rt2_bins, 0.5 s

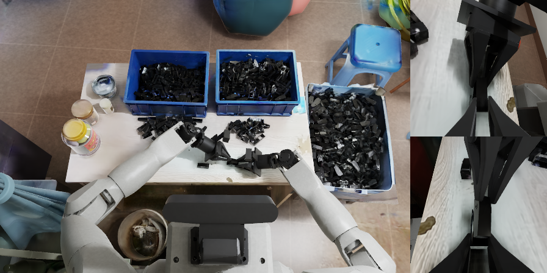R 459 -95 15, 9 86 -50, 99 -10 0, 19. L 471 -52 50, -27 -77 -58, -93 5 38, 13. Camera 59 13 1268, 38 2 -92, 1 -100 -2

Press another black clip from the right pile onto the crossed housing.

0 128 129 129 129 128 129 255 126 127 119 120 94 125 255
